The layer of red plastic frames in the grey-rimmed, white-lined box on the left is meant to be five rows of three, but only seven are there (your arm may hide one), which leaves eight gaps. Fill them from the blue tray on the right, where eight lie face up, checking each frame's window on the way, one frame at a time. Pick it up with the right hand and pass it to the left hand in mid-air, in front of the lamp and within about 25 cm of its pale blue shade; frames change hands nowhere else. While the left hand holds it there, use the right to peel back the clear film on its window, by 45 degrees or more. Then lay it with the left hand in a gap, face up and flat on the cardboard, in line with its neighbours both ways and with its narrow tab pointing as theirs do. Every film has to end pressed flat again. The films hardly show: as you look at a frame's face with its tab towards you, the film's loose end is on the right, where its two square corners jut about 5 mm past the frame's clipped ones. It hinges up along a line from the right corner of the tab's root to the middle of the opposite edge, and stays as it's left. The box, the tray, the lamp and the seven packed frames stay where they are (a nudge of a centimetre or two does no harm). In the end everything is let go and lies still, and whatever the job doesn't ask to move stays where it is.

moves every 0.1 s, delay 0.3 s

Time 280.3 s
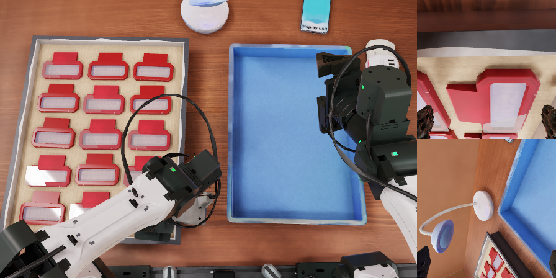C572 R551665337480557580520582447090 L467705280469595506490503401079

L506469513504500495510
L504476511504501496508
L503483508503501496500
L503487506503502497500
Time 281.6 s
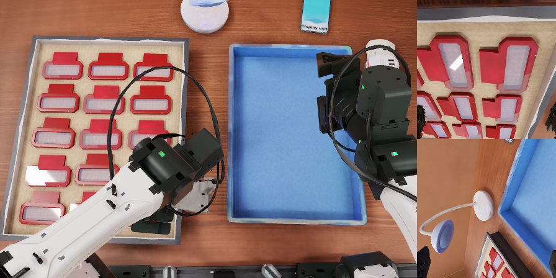C572 R551665337480557580520582447090 L470689285473596510491507401091

hold
hold
hold
hold
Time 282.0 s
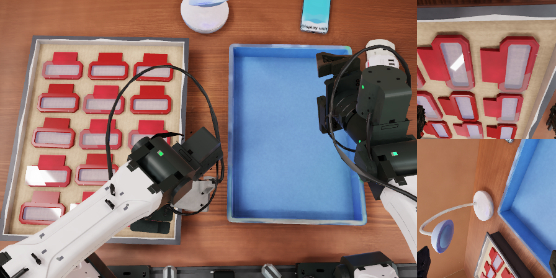C572 R551665337480557580520582447090 L470689285474596510490507401091

hold
hold
hold
hold
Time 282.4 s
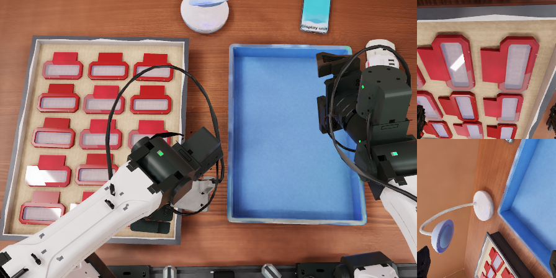C572 R551665337480557580520582447090 L470689285474596510490508401091

hold
hold
hold
hold
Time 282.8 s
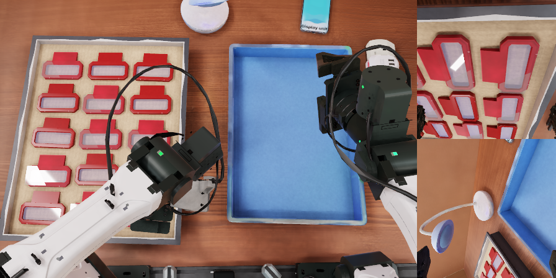C572 R551665337480557580520582447090 L470689285474596510490508401091

hold
hold
hold
hold
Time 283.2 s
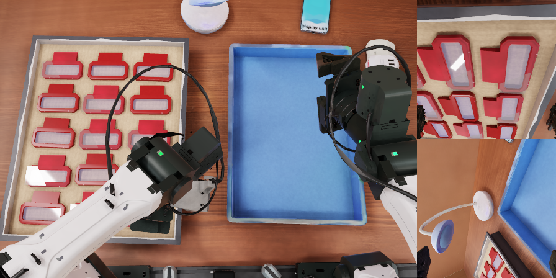C572 R551665337480557580520582447090 L470689285474596510490508401091

done
